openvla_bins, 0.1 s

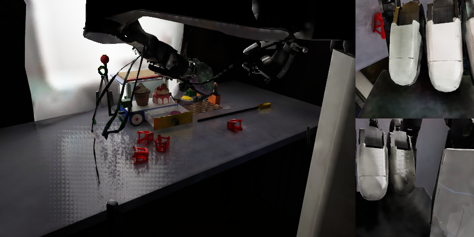R 237 -206 1012, -79 -22 57, 0 -93 -37, 27, tips 41 96 68, 43 43 73, 27 74 5, 41 73 -7, 56 69 -19. L 28 -62 969, -19 84 51, 94 2 33, 49, tips 33 -110 75, 36 -36 79, 19 -74 13, 33 -75 -3, 47 -74 -14. Camera 412, 0 -92 -38

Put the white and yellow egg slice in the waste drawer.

128 128 128 128 128 128 61 128 128 128 128 128 128 128 128 128 128 128 128 128 128 128 117 128 128 128 124 127 0 128 128 128 128 128 128 128 128 128 128 128 128 128 128 128
